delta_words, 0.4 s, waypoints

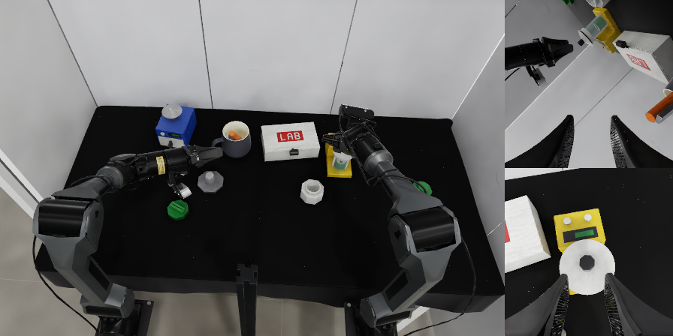R 259 807 654, 14 80 59, 97 1 -24, 29. L -95 771 595, 91 19 36, -38 71 60, 30. Camera 961, 0 81 58, 100 0 0

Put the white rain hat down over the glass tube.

R left 1 up 3 near 3 tipnear 1 ccw 1 open 1 L right 0 tipaway 0 open 1
